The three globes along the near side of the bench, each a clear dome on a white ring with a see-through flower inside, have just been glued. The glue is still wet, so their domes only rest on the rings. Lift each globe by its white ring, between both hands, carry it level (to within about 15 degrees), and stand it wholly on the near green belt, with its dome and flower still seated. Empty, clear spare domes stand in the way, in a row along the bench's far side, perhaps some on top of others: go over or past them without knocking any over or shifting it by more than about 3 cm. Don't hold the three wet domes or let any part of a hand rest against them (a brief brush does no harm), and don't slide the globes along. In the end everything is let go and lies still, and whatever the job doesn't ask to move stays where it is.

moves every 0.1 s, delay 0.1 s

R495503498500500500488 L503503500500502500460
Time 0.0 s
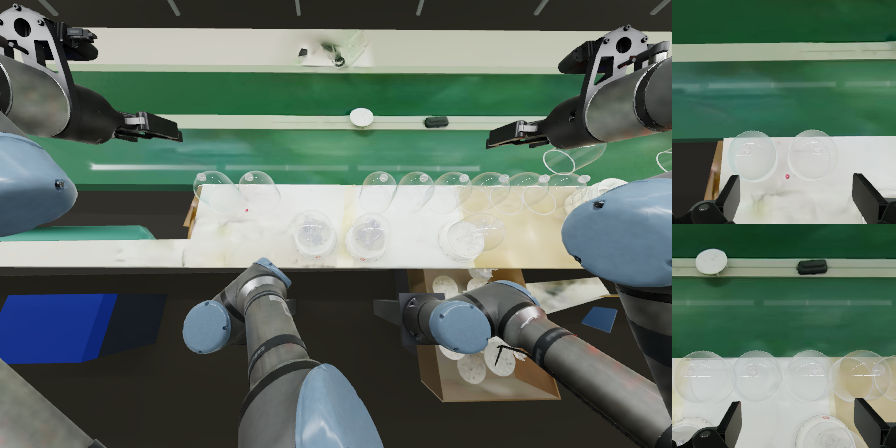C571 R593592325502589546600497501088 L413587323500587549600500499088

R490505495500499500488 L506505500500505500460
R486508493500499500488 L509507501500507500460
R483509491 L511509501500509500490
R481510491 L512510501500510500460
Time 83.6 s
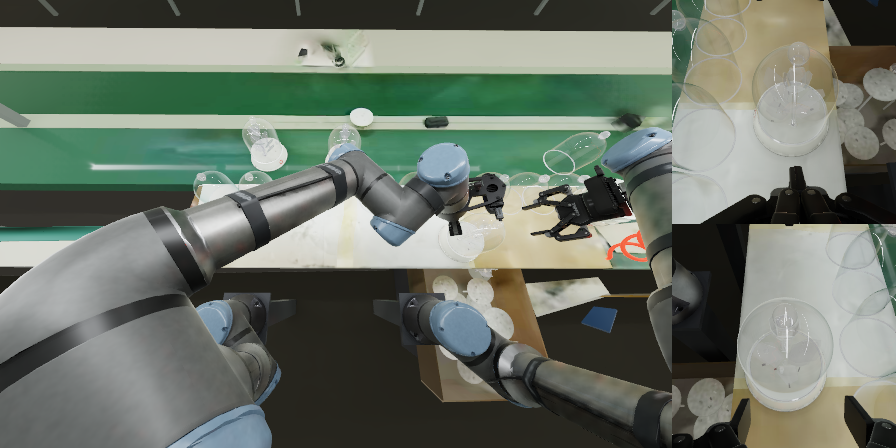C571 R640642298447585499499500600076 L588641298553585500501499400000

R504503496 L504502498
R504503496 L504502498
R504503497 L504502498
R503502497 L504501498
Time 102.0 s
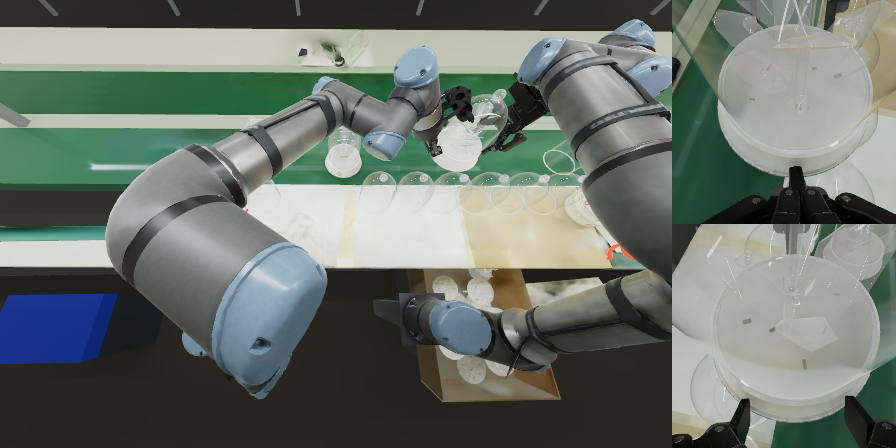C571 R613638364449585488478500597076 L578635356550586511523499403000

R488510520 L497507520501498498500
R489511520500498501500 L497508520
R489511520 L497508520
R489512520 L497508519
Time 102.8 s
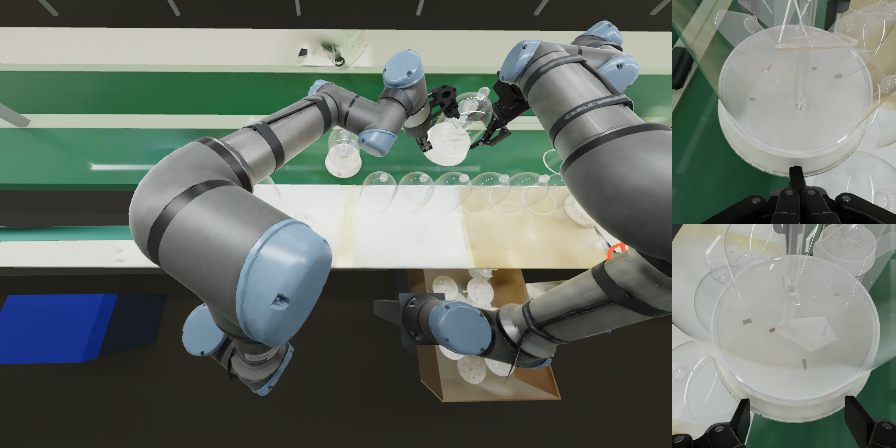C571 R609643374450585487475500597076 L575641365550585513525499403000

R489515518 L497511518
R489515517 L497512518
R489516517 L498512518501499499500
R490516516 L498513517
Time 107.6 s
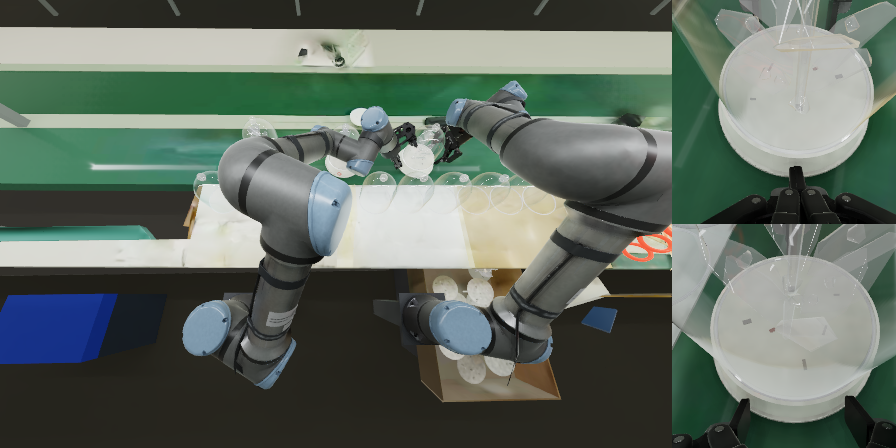C571 R604688390450585487475500597076 L569686380550585514527500404000

R497504499 L502500500
R497504499 L501500500
R497503499
R497502500
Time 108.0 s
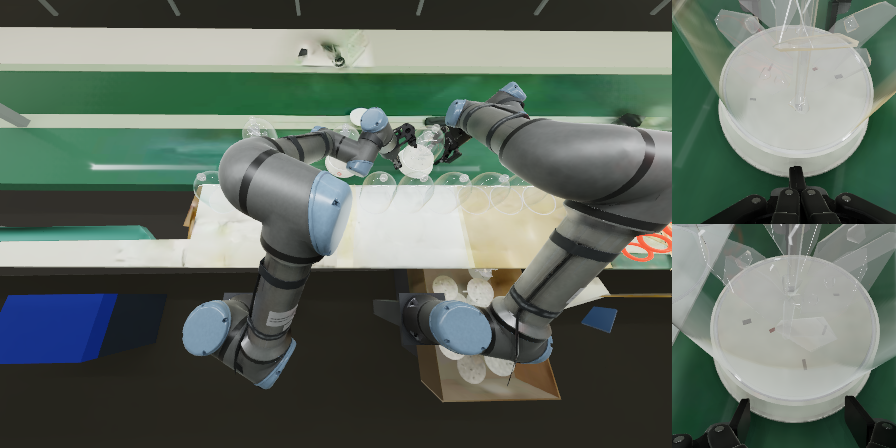C571 R604689390450585487475500597076 L569687380550585514527500404000

R498502499 L502499500
R498502499 L502499500
R498502499 L502499500
R498502499 L502499500
R498502499 L502498500
R498502499 L502498500
R501501500 L499498500
R504501501 L496498499
R508501502 L492498498
R512500503 L489497497
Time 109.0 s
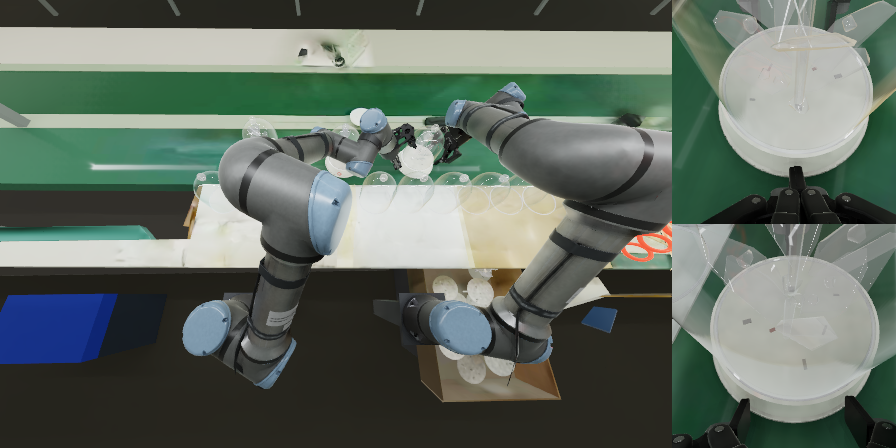C571 R604689390449585486474500597076 L569687380551585513527499404000

R512497503 L490494499
R510494502 L492491500
R507489501 L495485500
R504483501 L497480501
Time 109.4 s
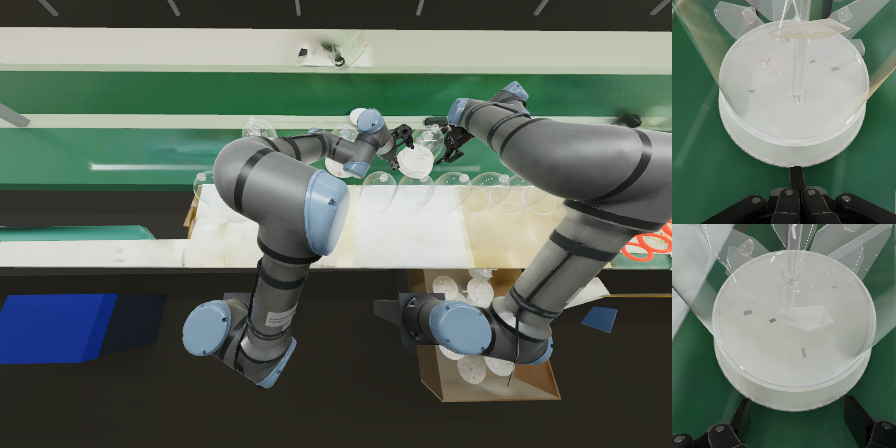C571 R606688391449585486474500597076 L567686379551585514527500404000

R503473501 L499470501
R502462501 L499462501
R502449501 L500449501
R502439500 L500438502
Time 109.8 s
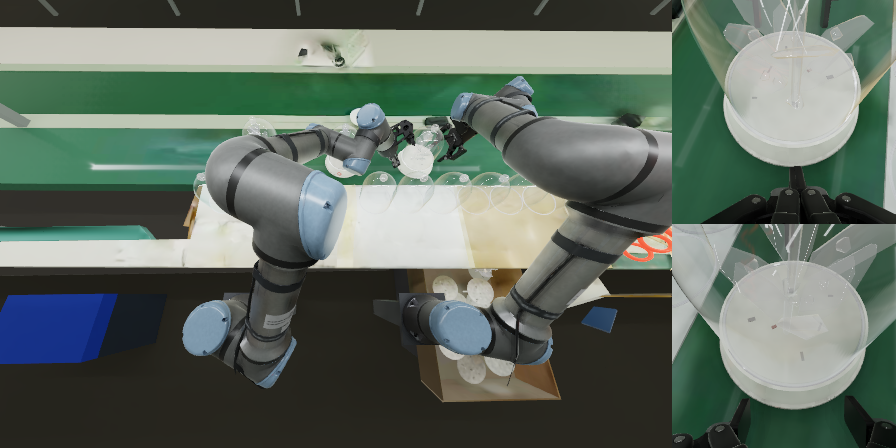C571 R606682391449585486474501597076 L566680379551585513527499404000

R503429501 L498427501
R505421501 L497420500
R509416502500499500512 L493414499500500499540
R512413503500499500512 L490411498500500499540
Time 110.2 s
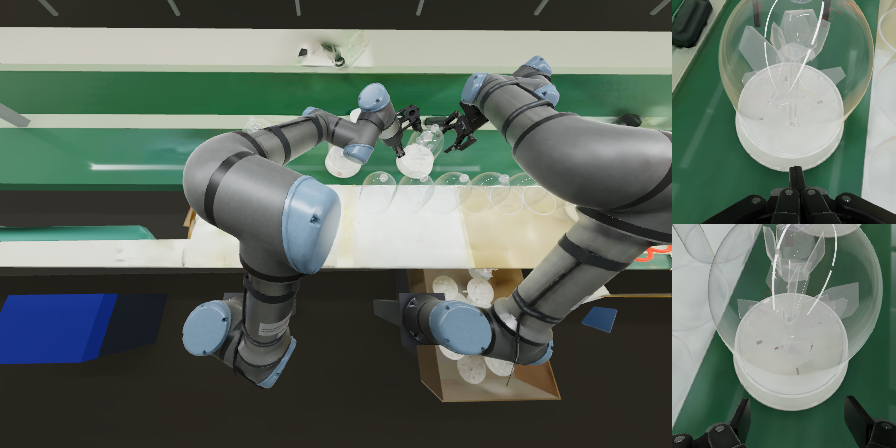C571 R607665391449585486474501597076 L566663379551585513527499404000

R514414503500500500512 L488413498500500500540
R514416503500500500512 L487416498501500500540
R512425502 L488424498501500500540
R510432501 L490432498501500500540
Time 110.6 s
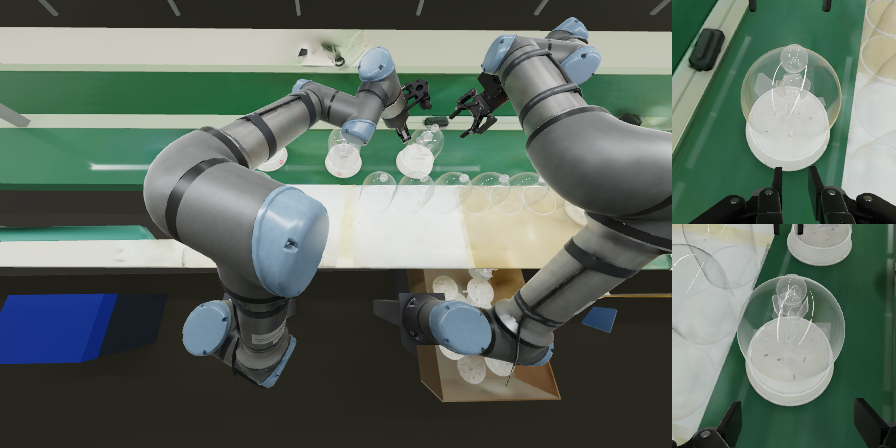C571 R610646392449585485474501597088 L563643379551585513526499404038

R507446500 L493445499501500500540
R505457500 L496456500501500500540
R504471500 L497470500501500499540
R503482500 L498480501501500499529
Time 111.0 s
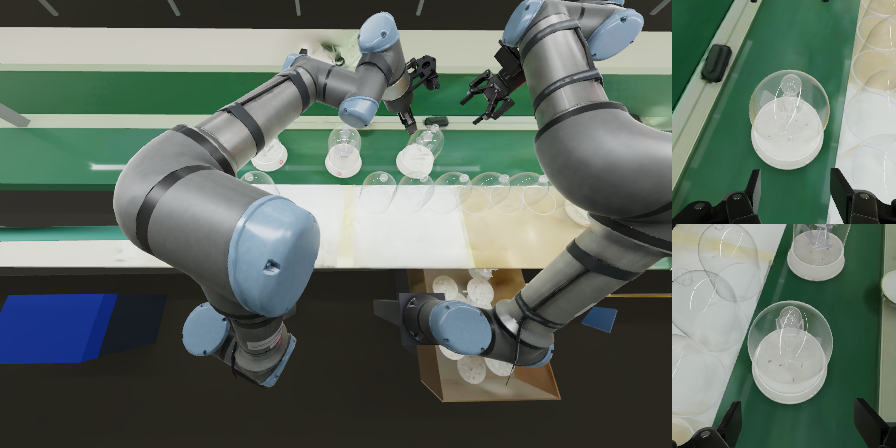C571 R611634392449585485474501597088 L562631378551585513526499404073

R502489500 L499488501500500499515
R502494500 L499492501500500500508
R502496499 L500494501
R502497499 L500495501
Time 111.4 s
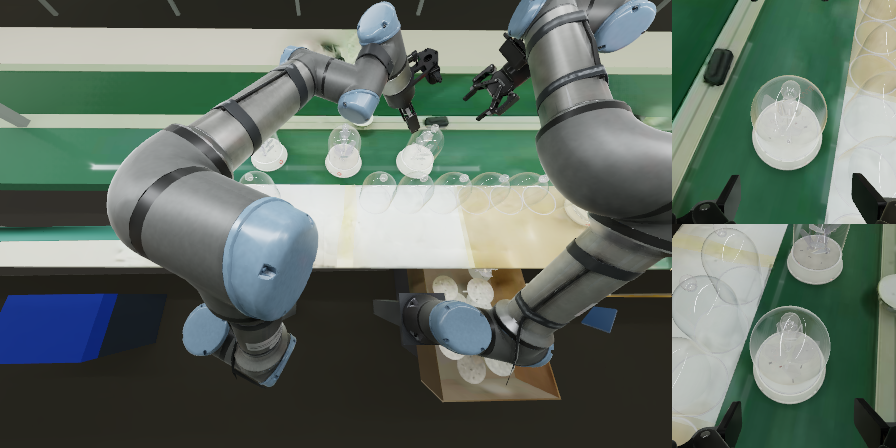C571 R611632392449585485474501597088 L561629378551585513526499404087

R501497499 L500497501
R501498500 L500498500
hold
hold
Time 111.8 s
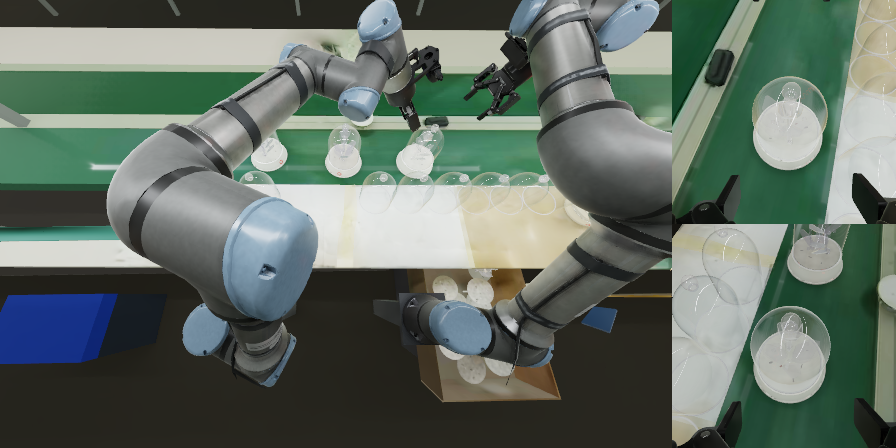C571 R611631392449585486474501597088 L561628378551585513527499404088

hold
hold
hold
hold
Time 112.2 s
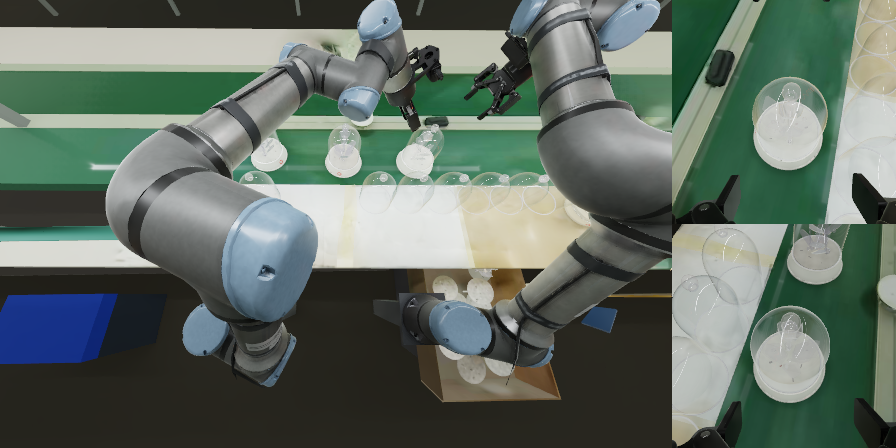C571 R611631392449585486474501597088 L561628378551585514527500404088

hold
hold
hold
hold
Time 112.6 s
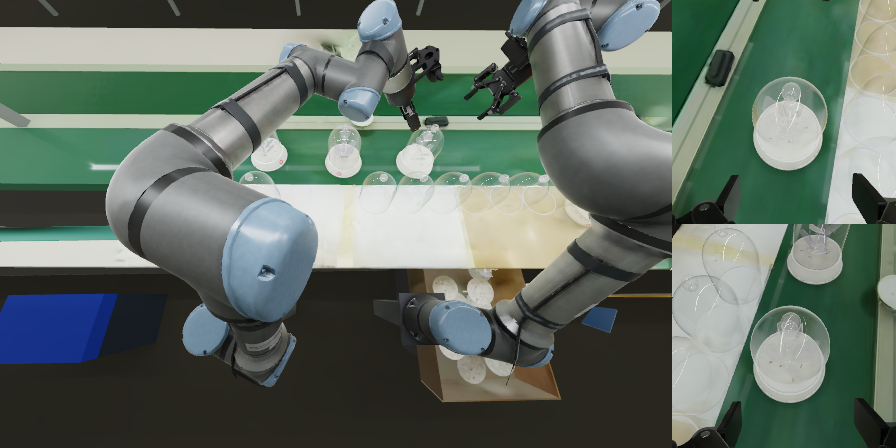C571 R611631392449585486474501597088 L561628378551585514526500404088

hold
hold
hold
hold
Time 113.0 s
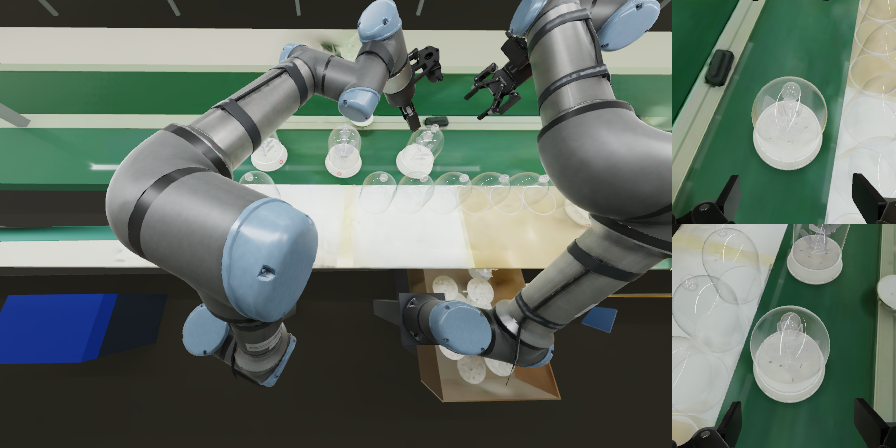C571 R611631392449585486474501597088 L561628378551585514526500404088

done
